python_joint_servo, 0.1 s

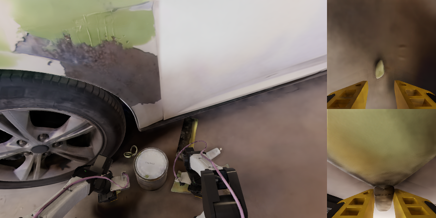R joints 5 93 43 -57 18 -58, 171 -267 19, -26 -33 -91, 89 -44 -10, 22. L joints -17 69 32 -45 12 57, 170 142 40, 6 -24 -97, -96 -27 1, 33. Camera -43 -56 872, 65 -4 -76, -2 -100 3
right.servo_j([0.086, 1.627, 0.748, -0.999, 0.314, -1.004])
right.gripper.move(0.022)
left.servo_j([-0.291, 1.208, 0.562, -0.794, 0.218, 0.991])
left.gripper.move(0.033)

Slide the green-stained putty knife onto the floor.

right.servo_j([0.080, 1.632, 0.760, -0.989, 0.313, -1.003])
right.gripper.move(0.007)
left.gripper.move(0.032)
